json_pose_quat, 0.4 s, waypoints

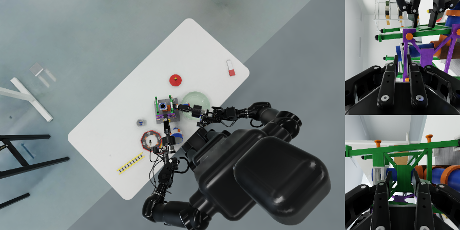R 390 -23 130, 83 55 -4, -3 -4 -100, 35. L 372 57 180, 80 -58 -10, -8 6 -99, 18. Camera 274 85 1173, 8 -6 -99, -69 -73 -1
{"right": {"position": [0.390, -0.023, 0.130], "rotation": [0.607, -0.640, 0.335, -0.331], "gripper": 0.035}, "left": {"position": [0.372, 0.057, 0.180], "rotation": [0.304, -0.338, 0.661, -0.598], "gripper": 0.018}}

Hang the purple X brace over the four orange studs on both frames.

{"right": {"position": [0.389, -0.024, 0.129], "gripper": 0.024}, "left": {"position": [0.372, 0.057, 0.171], "rotation": [0.305, -0.336, 0.662, -0.597], "gripper": 0.008}}
